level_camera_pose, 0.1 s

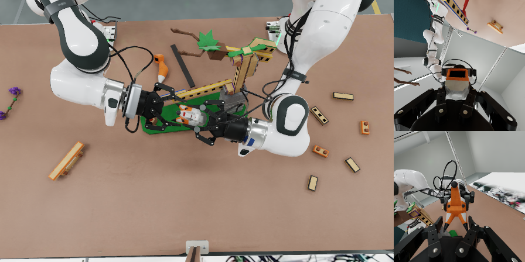R -59 653 297, 93 36 -11, -25 37 -89, 70. L -38 628 278, -97 -13 22, -26 37 -89, 53. Camera 1046, -2 94 34, 100 2 0
R485663324593536489475537411070 L491657320403487522474537411053

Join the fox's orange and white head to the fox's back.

R479661325593536489474537411070 L490657320404487523474537411012
